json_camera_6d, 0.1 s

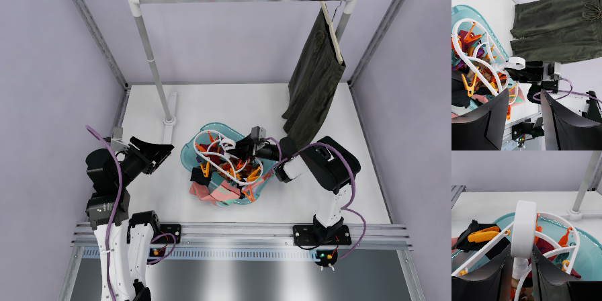R 14 -7 916, -98 -19 -6, 15 -89 42, 17. L -175 -2 752, 50 -64 59, 43 -40 -81, 37. Camera 962, -3 -49 -87
{"right": {"position": [0.014, -0.007, 0.916], "rotation": [0.131, -0.405, -0.905, 0.147, -0.895, 0.421], "gripper": 0.017}, "left": {"position": [-0.175, -0.002, 0.752], "rotation": [-0.751, -0.656, -0.072, 0.431, -0.404, -0.807], "gripper": 0.037}}

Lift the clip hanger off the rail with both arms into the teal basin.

{"right": {"position": [0.015, -0.013, 0.907], "rotation": [0.133, -0.403, -0.905, 0.147, -0.895, 0.420], "gripper": 0.000}, "left": {"position": [-0.175, -0.002, 0.752], "rotation": [-0.751, -0.656, -0.072, 0.430, -0.404, -0.807], "gripper": 0.036}}
